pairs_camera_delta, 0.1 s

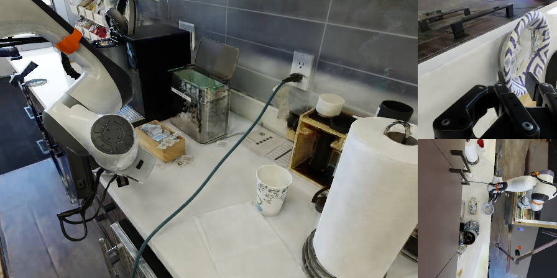R -259 76 779, -29 24 93, -31 -94 15, 33. Camera 553, 1 -84 -55

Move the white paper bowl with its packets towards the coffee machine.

position x=-3 y=-5 z=+2 rotation rx=-0.5 ry=-0.7 rz=+1.0 grip=-1
